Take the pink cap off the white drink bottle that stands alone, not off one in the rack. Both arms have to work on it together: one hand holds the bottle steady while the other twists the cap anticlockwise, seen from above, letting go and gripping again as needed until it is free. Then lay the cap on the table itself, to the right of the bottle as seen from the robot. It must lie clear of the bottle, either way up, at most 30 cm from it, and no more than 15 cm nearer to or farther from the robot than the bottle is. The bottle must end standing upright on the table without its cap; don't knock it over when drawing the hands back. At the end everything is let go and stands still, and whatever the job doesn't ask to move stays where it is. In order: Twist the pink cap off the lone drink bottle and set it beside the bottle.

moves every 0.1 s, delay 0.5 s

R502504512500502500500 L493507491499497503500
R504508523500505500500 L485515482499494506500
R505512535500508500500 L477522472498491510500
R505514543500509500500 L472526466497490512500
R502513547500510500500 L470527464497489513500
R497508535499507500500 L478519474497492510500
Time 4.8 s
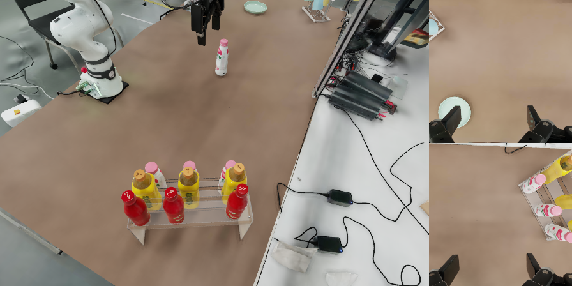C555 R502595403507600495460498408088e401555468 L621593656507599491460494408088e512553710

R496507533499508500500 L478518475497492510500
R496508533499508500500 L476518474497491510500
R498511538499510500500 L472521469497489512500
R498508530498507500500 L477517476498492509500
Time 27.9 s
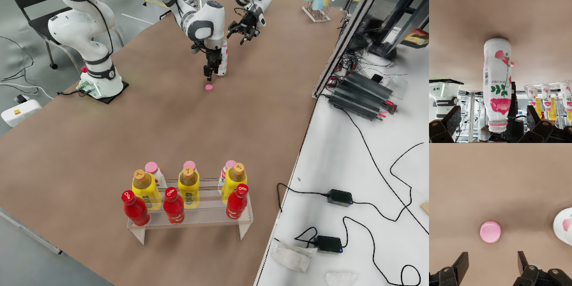C555 R511701494502600499549500587068e419564464 L537682547445542428580500439087e531575673

R497495498
R499496500
R500498501
hold
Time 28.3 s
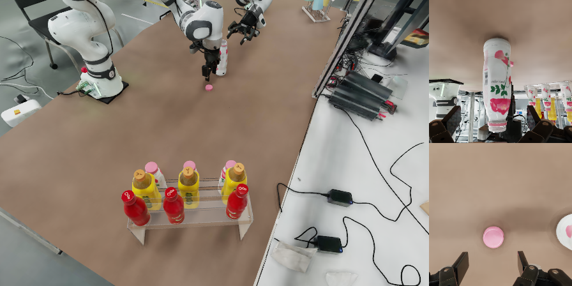C555 R508702495500600500548500588068e417563465 L537682547445542428580500439087e531575673

R502501501
R502502501
R502502501
R502502501
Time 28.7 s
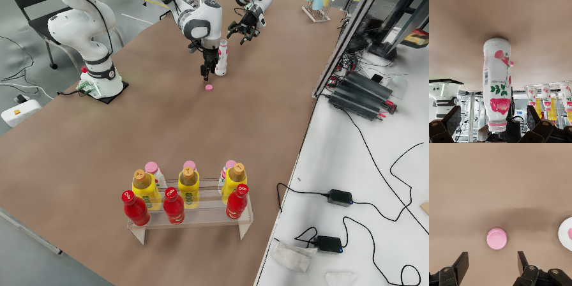C555 R506701494500600500548500588068e416562465 L537682547445542428580500439087e531575673

R502502501
R502502501
R502502501
R501502501
R501502501
R501502501
R501502501
R501502502
R501502502
R501502502
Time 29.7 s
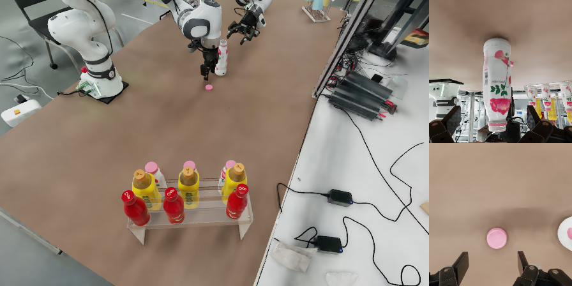C555 R507700494500600500548500588068e415562466 L537682547445542428580500439087e531575673

R501501502
R501501501
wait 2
R502499500
R502499500
R502499500
R502499500
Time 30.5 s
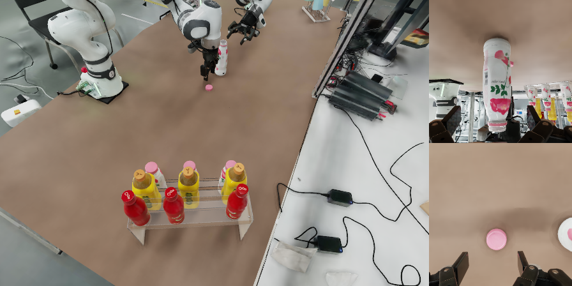C555 R506701494500600500548500588068e416562465 L537682547445542428580500439087e531575673

hold
hold
hold
hold
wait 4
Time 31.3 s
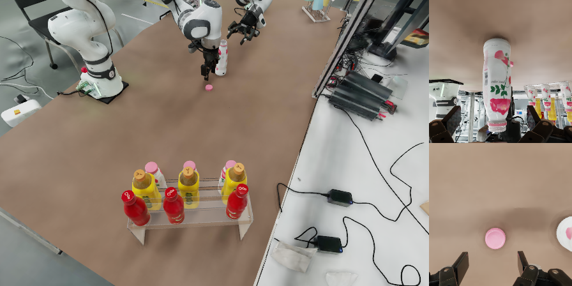C555 R507701494500600500548499588068e416562465 L537682547445542428580500439087e531575673

done
